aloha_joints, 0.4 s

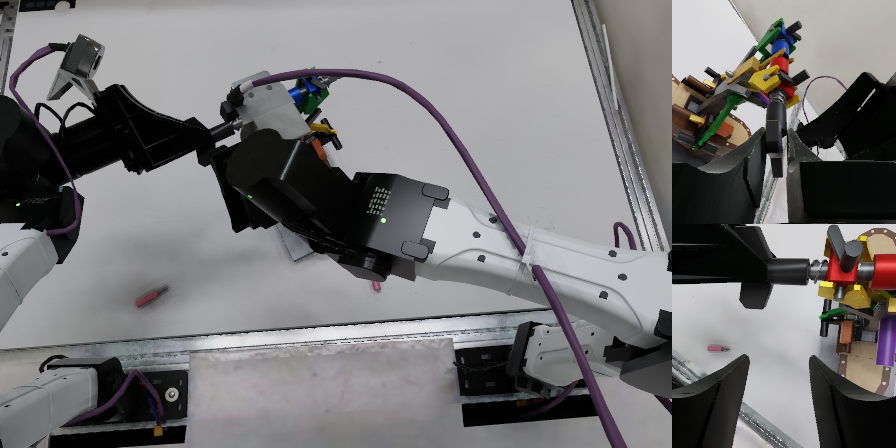R joints 65 86 78 -24 22 29, 231 70 246, 67 54 -50, 50 -83 -23, 50. L joints -3 73 39 35 65 -53, 292 123 264, 38 -93 1, -57 -23 79, 18. Camera -30 -28 804, 33 -1 -94, -7 -100 -1
[-0.051, 1.281, 0.687, 0.607, 1.127, -0.924, 0.20, 1.127, 1.508, 1.357, -0.423, 0.386, 0.507, 0.59]

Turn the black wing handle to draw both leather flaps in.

[-0.096, 1.171, 0.705, 0.470, 1.071, -0.250, 0.00, 1.127, 1.508, 1.357, -0.423, 0.386, 0.507, 0.60]
